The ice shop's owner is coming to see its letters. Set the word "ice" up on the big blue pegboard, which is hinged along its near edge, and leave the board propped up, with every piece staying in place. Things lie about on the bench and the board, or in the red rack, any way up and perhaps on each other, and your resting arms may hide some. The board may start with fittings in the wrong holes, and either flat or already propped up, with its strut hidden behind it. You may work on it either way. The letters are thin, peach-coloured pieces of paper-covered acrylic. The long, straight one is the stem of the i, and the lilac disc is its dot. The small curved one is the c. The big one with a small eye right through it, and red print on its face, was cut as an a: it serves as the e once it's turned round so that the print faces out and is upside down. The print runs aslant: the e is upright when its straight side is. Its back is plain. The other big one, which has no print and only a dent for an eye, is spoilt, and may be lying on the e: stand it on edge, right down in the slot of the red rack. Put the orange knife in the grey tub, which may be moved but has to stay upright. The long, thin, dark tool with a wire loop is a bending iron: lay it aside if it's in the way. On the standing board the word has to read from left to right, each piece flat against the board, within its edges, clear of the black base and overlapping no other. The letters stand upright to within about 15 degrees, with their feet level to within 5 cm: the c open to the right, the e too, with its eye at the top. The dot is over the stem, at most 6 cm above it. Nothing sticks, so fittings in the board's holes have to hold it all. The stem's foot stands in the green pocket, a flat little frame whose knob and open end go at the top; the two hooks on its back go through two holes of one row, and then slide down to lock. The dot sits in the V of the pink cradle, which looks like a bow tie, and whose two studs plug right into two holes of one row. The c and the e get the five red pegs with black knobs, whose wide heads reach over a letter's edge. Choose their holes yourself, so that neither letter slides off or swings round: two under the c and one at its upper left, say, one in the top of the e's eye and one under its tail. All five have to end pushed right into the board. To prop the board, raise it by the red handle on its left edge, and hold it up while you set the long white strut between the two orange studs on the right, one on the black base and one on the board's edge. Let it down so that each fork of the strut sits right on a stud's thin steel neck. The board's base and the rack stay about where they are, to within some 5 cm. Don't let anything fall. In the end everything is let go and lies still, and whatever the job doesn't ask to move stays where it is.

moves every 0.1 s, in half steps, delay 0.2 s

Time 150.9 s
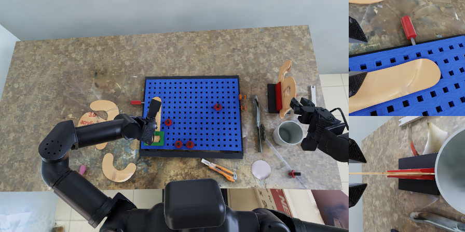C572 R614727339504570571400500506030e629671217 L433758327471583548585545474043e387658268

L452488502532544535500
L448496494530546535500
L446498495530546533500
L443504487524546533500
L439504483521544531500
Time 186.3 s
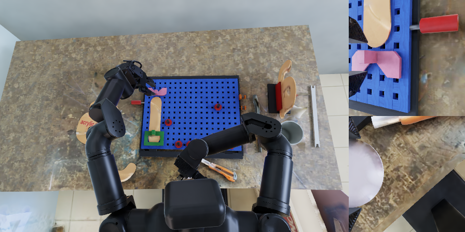C572 R490777262499600500436500423094e565689290 L444761369534594499501500600042e421668290

R504514494
R502502496
R500502496
R500502496
R502502498
R502502498
R502502498
R502502498
R502502498
R502502498
R502502498
hold
R502504498
R500506498
R500506500
R500506502
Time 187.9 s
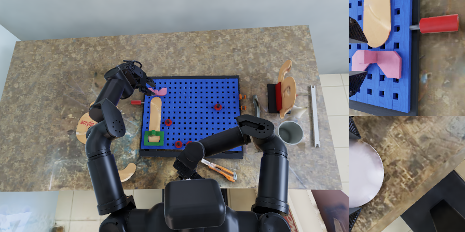C572 R491782261500600499436500423094e563693289 L444761369534594499501500600042e421668290

R500506500e506518494
R500506500e506520492
hold
hold
R498502504
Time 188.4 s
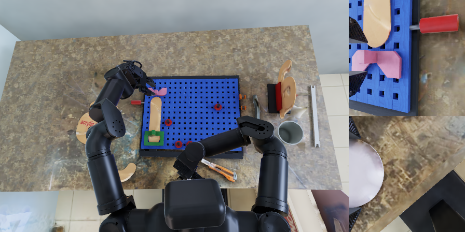C572 R491783261500600499436500423094e563695288 L444761369534594499501500600042e421668290

R498504504
hold
R500500500
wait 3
R500498500
R500496500
R500496500500500500514
R498498500500500500511
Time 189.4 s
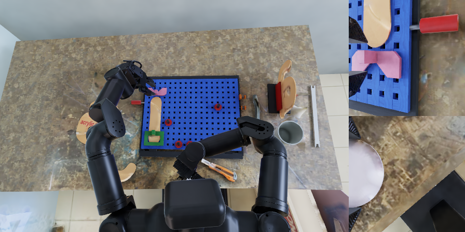C572 R491784261500600500436500423094e563696288 L444761369534594499501500600042e421668290

R498498500500500500509
R498498502500500500505
hold
hold
hold
